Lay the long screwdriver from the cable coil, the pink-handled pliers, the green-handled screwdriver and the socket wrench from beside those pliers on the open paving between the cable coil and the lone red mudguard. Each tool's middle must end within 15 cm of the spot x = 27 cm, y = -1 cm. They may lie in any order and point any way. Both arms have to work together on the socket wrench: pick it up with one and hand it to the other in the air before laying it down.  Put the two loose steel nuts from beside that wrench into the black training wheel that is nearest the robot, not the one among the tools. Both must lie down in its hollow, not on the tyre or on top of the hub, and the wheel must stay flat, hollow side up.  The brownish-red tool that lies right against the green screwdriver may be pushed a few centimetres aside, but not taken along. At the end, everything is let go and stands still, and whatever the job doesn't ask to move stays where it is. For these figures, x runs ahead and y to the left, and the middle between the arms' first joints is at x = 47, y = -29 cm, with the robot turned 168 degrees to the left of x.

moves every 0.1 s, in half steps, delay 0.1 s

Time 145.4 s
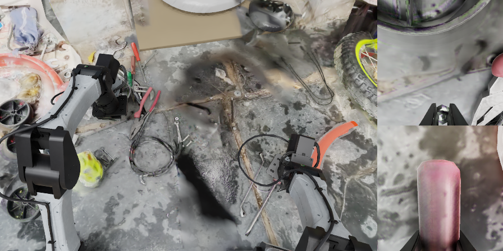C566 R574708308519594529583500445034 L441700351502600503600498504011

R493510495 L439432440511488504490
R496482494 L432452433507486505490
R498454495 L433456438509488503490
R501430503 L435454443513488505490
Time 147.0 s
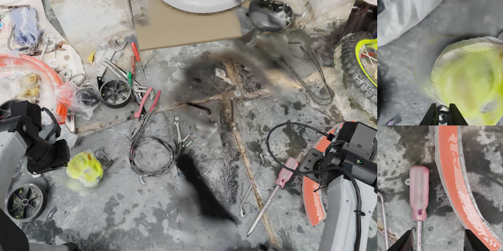C566 R583676300518595525584499445042 L406692308503600500595497531011

R502474507507498498500 L442480430506496508490
R502474507507500498500 L443484429506496508490
R504474506507500498500 L443488429504498508490
R504478506507500498500 L445496429504498508490
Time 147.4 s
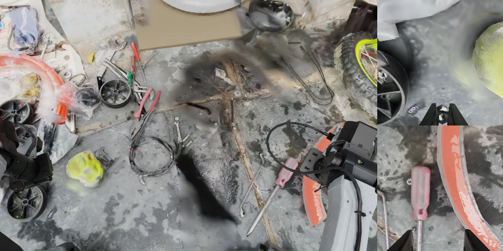C566 R583674300517595526584499446042 L397692297503600500593497538011

R501486503 L448500431503498510490
R499492502 L464496451503502510490
L467496461505504510490
L464498464507502511490
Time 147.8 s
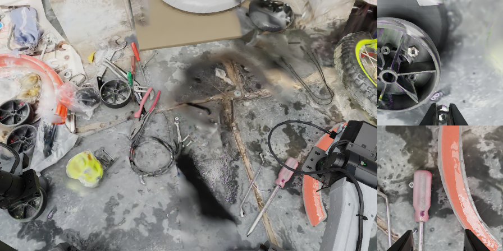C566 R584672301518594528584500446042 L391695287505600498591496542011

L464500459504500512490
L471494468504502512490
L475492474504502512490
L476492477504502512490
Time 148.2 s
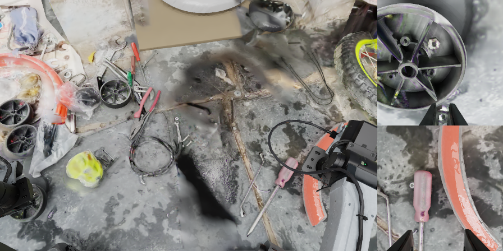C566 R584672301518594529584500446042 L387697282506600499590496543011

L478492477504502512490
L480490478504502512490
L480490480504502512490
L480490480504500512490
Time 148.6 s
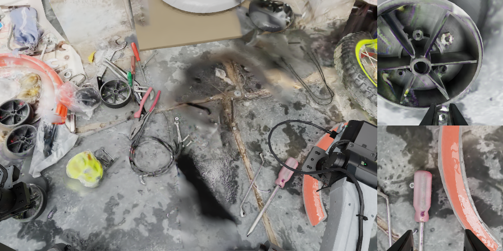C566 R584672301518594529584500446042 L385698280506600499590495544011

L480490480502500513490
L485490484502502511490
L487488489502502513490
L488488492502502513490
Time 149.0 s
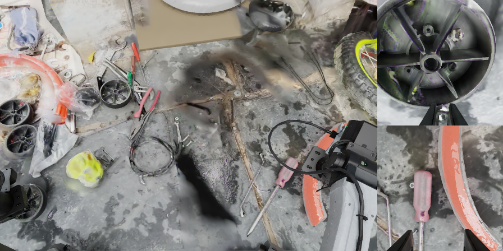C566 R584672301518594529584500446042 L384699278506600499589495545011

L488488492502502511490
L488486492502502511490
L488486492502502511490
L490488492502500511490
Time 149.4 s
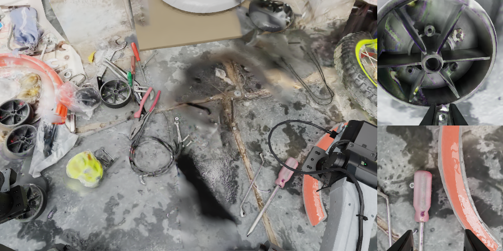C566 R584672301518594529584500446042 L383698278505600500590496544011

L494492494501500509490
L496498494
L497500497
hold
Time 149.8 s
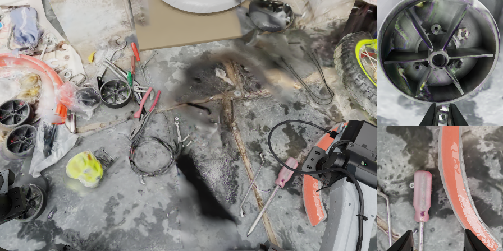C566 R584672301518594529584500446042 L383697277501600501590499544011

hold
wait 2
L497522501
L493546502
L498548499
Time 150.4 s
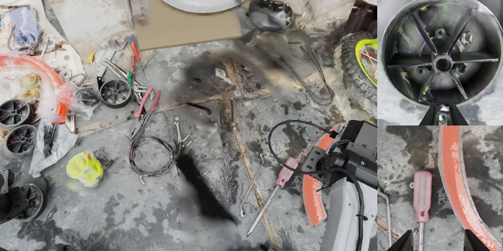C566 R584672301518594529584500446042 L381699278498600502590501544011

L506542496494500492490
L506524496496500494490
L505514498
L505510498
